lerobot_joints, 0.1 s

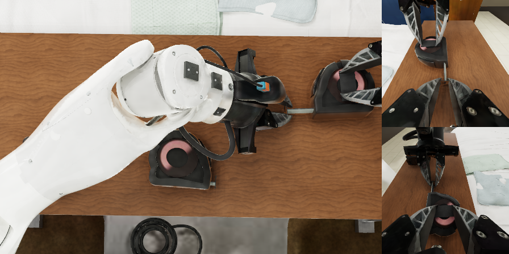R joints -61 -21 50 -94 24 5 72, 364 -226 46, 0 68 -74, 100 1 1, 37. L joints 61 -68 -37 -104 -3 45 -51, 329 -129 16, 0 -71 -70, -100 0 0, 14. Camera 142 5 860, 19 1 -98, 1 -100 -1
{"right_j1.pos": -61.4, "right_j2.pos": -21.4, "right_j3.pos": 50.5, "right_j4.pos": -93.9, "right_j5.pos": 24.4, "right_j6.pos": 5.1, "right_j7.pos": 72.5, "right_grip.pos": 45, "left_j1.pos": 61.0, "left_j2.pos": -67.7, "left_j3.pos": -37.4, "left_j4.pos": -103.9, "left_j5.pos": -3.1, "left_j6.pos": 45.2, "left_j7.pos": -50.8, "left_grip.pos": 17}

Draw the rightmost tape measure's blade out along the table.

{"right_j1.pos": -63.0, "right_j2.pos": -20.1, "right_j3.pos": 50.7, "right_j4.pos": -95.0, "right_j5.pos": 25.2, "right_j6.pos": 6.6, "right_j7.pos": 69.9, "right_grip.pos": 45, "left_j1.pos": 60.9, "left_j2.pos": -62.1, "left_j3.pos": -39.3, "left_j4.pos": -104.9, "left_j5.pos": -4.9, "left_j6.pos": 41.1, "left_j7.pos": -54.1, "left_grip.pos": 0}
